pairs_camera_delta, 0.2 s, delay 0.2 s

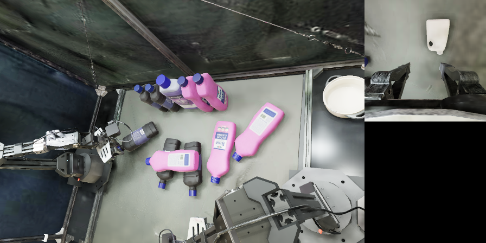R 100 358 756, 48 14 86, 4 98 -18, 54. L -270 122 1065, 55 25 80, -45 -72 53, 25. Camera 823, -51 -29 -81

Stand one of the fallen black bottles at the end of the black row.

R: position x=-14 y=-10 z=+5 rotation rx=-0.1 ry=+0.1 rz=+0.6 | L: position x=-9 y=-10 z=-28 rotation rx=-5.3 ry=-7.0 rz=+3.8 grip=-25
